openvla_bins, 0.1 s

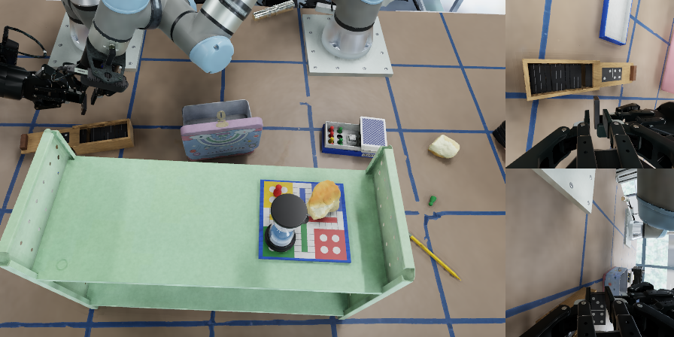R -420 -177 900, 82 11 56, 53 -50 -68, 23. L -388 -166 876, -53 50 68, -82 -10 -57, 23. Camera 807, 5 -49 -87

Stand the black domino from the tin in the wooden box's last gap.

128 128 128 128 128 128 1 128 128 128 128 128 128 65
